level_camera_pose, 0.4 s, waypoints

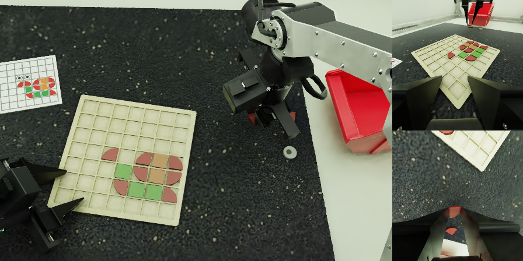R 170 647 356, -1 100 1, -41 -1 91, 23. L -142 676 223, 64 58 51, 59 5 -80, 53. Camera 691, 9 89 44, 100 -10 0
R542662339499600501459499591023 L464669306564558551559505420053

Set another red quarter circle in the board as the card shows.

R503661328496600506487493599016 L462675301559566547561501421052
